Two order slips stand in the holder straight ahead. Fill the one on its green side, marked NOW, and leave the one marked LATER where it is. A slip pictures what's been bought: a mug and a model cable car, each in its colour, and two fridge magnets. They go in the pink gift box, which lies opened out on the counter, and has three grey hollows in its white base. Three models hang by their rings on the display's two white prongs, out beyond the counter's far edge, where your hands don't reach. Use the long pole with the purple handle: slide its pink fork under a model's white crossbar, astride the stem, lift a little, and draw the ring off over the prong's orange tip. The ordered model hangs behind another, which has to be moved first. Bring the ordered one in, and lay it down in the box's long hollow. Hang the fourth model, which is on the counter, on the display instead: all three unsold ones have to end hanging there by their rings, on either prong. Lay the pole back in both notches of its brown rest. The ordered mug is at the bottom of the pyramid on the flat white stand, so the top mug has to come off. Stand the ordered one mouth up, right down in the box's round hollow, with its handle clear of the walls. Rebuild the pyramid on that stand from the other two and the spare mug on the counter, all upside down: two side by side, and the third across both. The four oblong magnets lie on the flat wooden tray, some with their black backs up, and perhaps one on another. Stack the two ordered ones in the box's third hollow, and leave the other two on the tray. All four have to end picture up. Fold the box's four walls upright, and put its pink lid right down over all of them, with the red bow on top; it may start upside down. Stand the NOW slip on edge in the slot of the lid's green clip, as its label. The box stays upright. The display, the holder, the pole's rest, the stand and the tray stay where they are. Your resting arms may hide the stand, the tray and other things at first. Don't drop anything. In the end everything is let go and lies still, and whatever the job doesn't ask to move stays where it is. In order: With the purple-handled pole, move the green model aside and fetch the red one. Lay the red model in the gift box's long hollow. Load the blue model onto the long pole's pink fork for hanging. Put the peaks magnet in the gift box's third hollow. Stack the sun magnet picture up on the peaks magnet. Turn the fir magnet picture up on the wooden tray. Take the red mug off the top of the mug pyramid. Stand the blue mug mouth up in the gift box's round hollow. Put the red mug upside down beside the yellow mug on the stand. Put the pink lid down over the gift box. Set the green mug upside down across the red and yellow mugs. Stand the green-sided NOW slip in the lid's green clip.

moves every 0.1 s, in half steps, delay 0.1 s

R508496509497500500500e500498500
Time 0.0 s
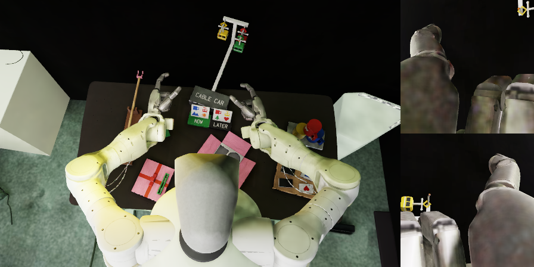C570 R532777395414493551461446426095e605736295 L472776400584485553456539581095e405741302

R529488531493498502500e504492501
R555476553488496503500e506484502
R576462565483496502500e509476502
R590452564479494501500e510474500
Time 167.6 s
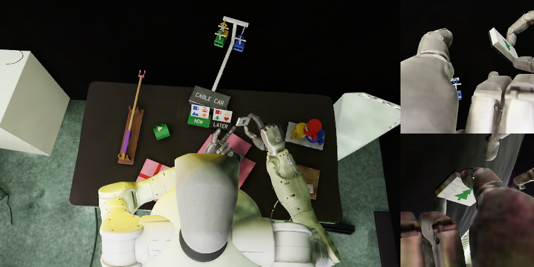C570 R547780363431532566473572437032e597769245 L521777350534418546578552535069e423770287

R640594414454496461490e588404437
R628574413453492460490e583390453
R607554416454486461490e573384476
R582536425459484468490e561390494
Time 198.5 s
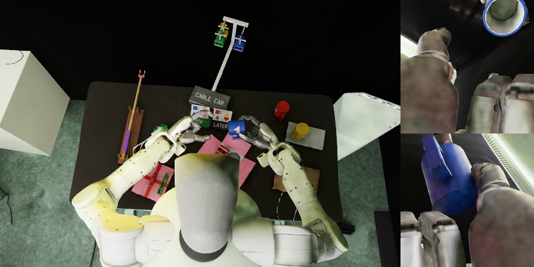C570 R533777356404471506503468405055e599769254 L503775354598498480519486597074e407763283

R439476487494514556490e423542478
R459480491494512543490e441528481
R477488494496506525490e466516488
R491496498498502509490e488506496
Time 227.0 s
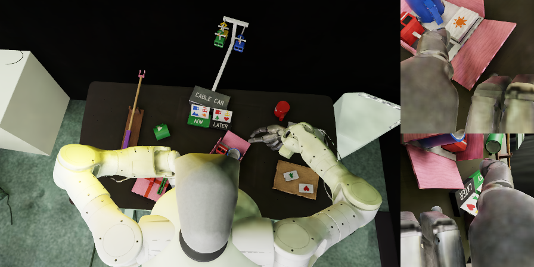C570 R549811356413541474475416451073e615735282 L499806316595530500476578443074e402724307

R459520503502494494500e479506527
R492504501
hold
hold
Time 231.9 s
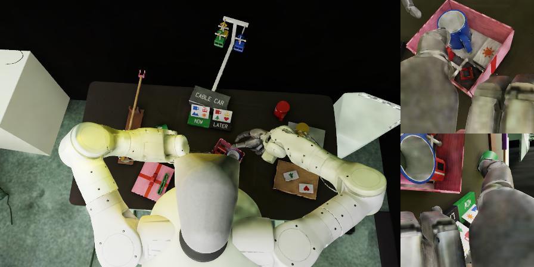C570 R534802347416545471474418449073e615721288 L506792326595531500475578442074e418700316

hold
hold
R502500504502498497500e500500500
R508500516508498496500e499504502
R515504532513498493500e497510500
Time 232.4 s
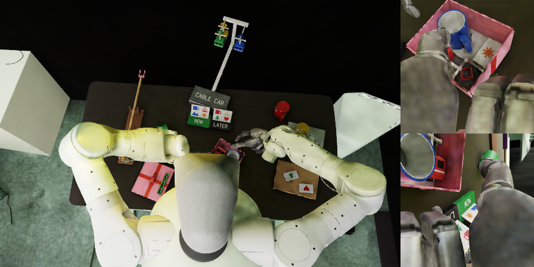C570 R534802348416547472473420447073e615721288 L506792326595531500475578442074e418700316

R523504549520496488500e496516502
R531504560525494484500e495518503
R541506571529496482500e493522502
R550506578531498481500e493526502
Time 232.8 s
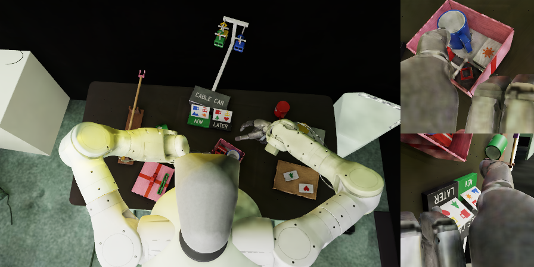C570 R540803360423559479467433433073e614725289 L506792326595531500475578442074e418700316

R561506581530498478500e492528501
R570506579530500475500e491530498
R580508576527504473500e492532497
R589510568525504471500e491532495
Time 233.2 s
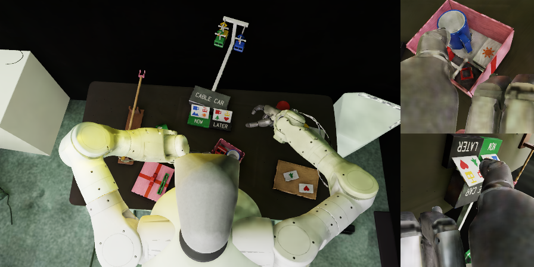C570 R555804378435576494457457420074e613731289 L506792326595531500475578442074e418700316

R595514557521506471500e492532494
R598516547518508471500e492530494
R597518536514508473500e492528494
R593518525510510475500e493526492
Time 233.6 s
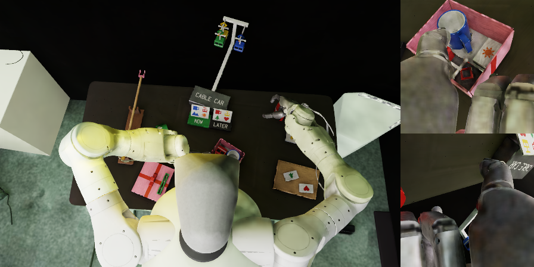C570 R576807391454588510447481418074e611737287 L506792326595531500475578442074e418700316

R583520515505508478500e493522492
R571518507504506482500e494518495
R550514504503506487500e497514495
R530510501501504493500e497508498
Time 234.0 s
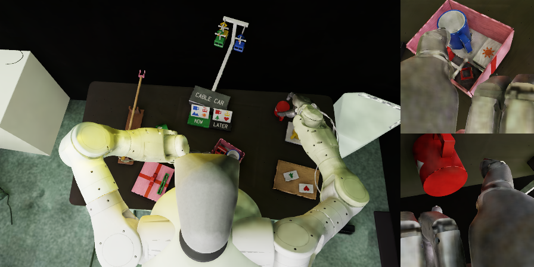C570 R593810394468593517440494420074e610741286 L506792326595531500475578442074e418700316

R511504499e498504499
R501502498
hold
hold
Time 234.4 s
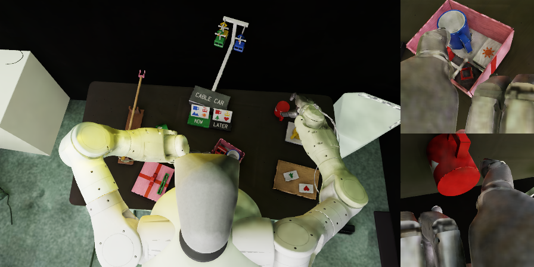C570 R595811394470594517439495421074e610742286 L506792326595531500475578442074e418700316

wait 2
R499506502
R498512503
R496512502
R494512501500500497500
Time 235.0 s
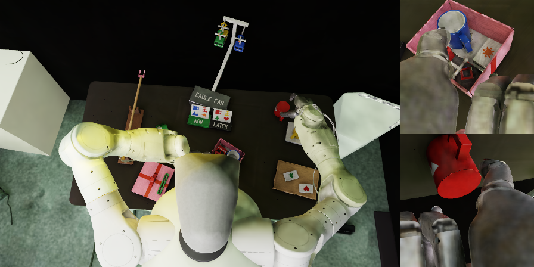C570 R595813394470594517439495421074e609743286 L506792326595531500475578442074e418700316

R496512502
R496510502
R496506502
R497506500
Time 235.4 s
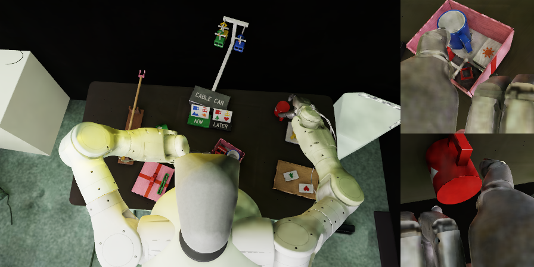C570 R594815395471594517439496421074e608744287 L506792326595531500475578442074e418700316

R499506502
R499508502
R496508502
R496506502
